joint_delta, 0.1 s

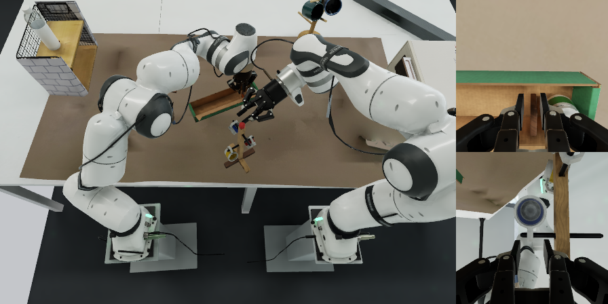R joints 20 -12 3 -136 66 98 55, 295 -25 248, -47 78 -42, -86 -51 1, 31. L joints -34 35 -11 -86 9 121 -70, 558 -32 45, 1 0 -100, 43 -90 1, 22. Camera -203 21 1079, 40 0 -92, 1 -100 0

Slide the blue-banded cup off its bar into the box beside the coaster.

R500500500500499500500501 L505476495513492457512499
